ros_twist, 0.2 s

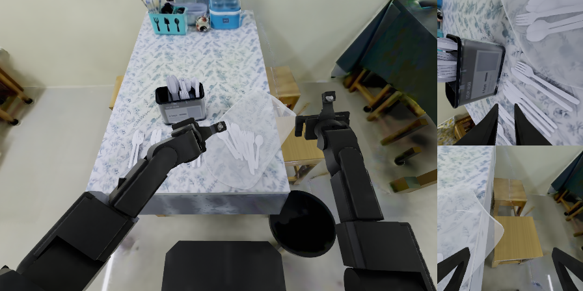R 615 -283 155, 85 -10 -52, -1 -98 17, 99. L 565 110 138, 69 2 -72, -67 -35 -65, 19. Base. Camera 218 25 652, 50 0 -86, 1 -100 0

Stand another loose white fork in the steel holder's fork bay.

right_twist: {linear: {x: 0.000, y: 0.000, z: 0.000}, angular: {x: 0.00, y: 0.00, z: 0.00}}
right_gripper: {position: 0.099}
left_twist: {linear: {x: -0.082, y: -0.024, z: -0.065}, angular: {x: -1.33, y: -0.14, z: 1.28}}
left_gripper: {position: 0.020}
cmd_vel: {linear: {x: 0.000, y: 0.000}, angular: {z: 0.00}}
